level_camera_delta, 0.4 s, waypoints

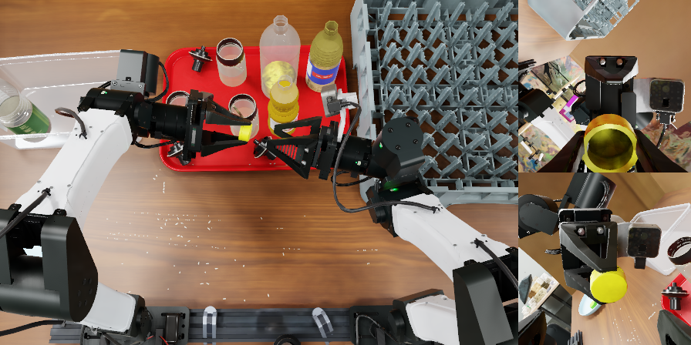R 20 652 272, -97 1 24, 18 72 67, 70. L -40 656 285, 98 21 -5, 18 -68 71, 31. Camera 889, -2 95 31, 100 2 0

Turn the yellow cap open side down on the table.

R500501500500500500499 L500493497501501498469
